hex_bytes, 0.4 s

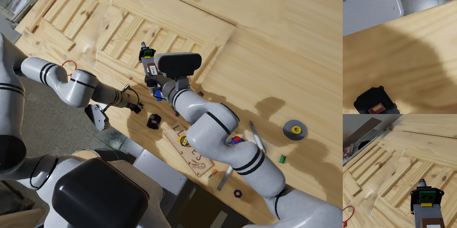R -105 517 233, -47 64 60, 88 40 26, 30. L -209 700 181, 16 98 9, -64 4 77, 18. Camera 763, -10 97 20, 99 10 0

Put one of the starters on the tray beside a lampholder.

800800800800800800FFF6199527558846014FAFFF
